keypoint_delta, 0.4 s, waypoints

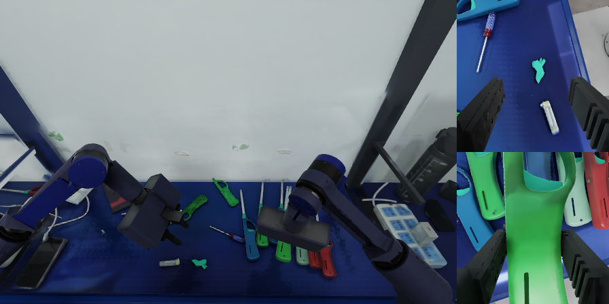R 149 573 278, 10 97 24, 94 -1 -35, 34. L -130 535 278, 49 87 -11, -22 0 -98, 41. Base. Camera 693, -1 67 74, 100 1 0

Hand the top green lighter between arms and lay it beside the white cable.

R472506502509503474447503514 L500500500499500496501500504
